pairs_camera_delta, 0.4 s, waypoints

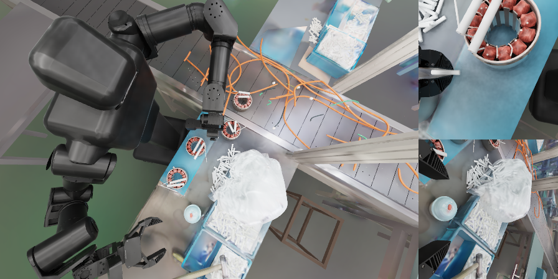R -160 358 537, 82 -4 58, 18 97 -19, 94. L 28 -15 803, 8 29 96, 11 -95 28, 7. Camera 825, 0 -18 -98

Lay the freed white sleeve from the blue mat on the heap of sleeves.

L: position x=+53 y=+134 z=-37 rotation rx=-13.6 ry=+8.2 rz=-0.8 grip=-7
